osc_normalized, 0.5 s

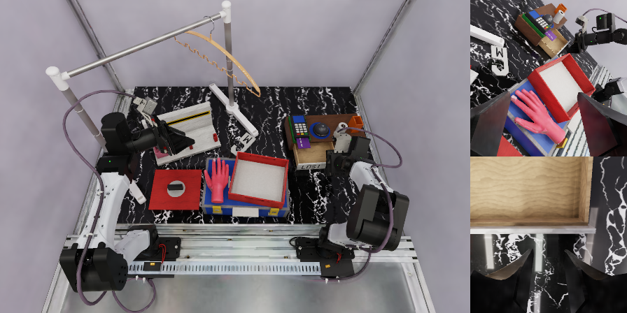R 291 -370 44, 55 4 -83, 6 -100 0, 35. L 274 168 300, 53 -84 -13, -68 -51 53, 78. Camera -171 12 947, 50 0 -86, 0 -100 0

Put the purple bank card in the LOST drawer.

[0.137, 0.157, 0.230, -0.001, 0.056, -0.080, 0.17, 0.000, 0.000, 0.000, 0.000, 0.000, 0.000, -0.81]
